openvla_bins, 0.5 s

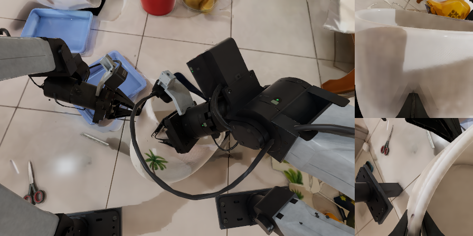R -40 36 360, -75 28 59, 48 -38 79, 10. L -105 -18 429, 89 29 35, 9 64 -77, 0. Camera 621, 6 -30 -95

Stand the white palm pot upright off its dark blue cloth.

129 128 130 127 130 129 0 129 129 127 128 128 128 0
